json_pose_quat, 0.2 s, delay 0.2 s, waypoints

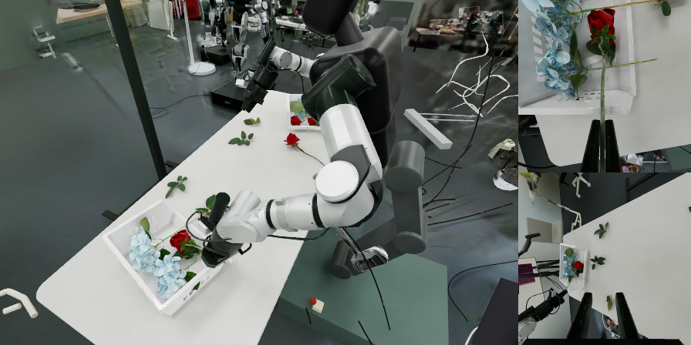R 401 -17 344, 28 57 -77, -3 -80 -60, 31. L 170 532 159, 34 7 -94, -28 -94 -17, 4. Camera -157 845 880, 38 -65 -66, -87 -50 -1
{"right": {"position": [0.401, -0.017, 0.344], "rotation": [0.311, -0.940, 0.061, -0.129], "gripper": 0.031}, "left": {"position": [0.170, 0.532, 0.159], "rotation": [0.060, -0.972, 0.155, -0.166], "gripper": 0.004}}

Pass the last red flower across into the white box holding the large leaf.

{"right": {"rotation": [0.312, -0.939, 0.060, -0.128], "gripper": 0.032}, "left": {"position": [0.160, 0.529, 0.233], "rotation": [0.059, -0.972, 0.156, -0.167], "gripper": 0.032}}
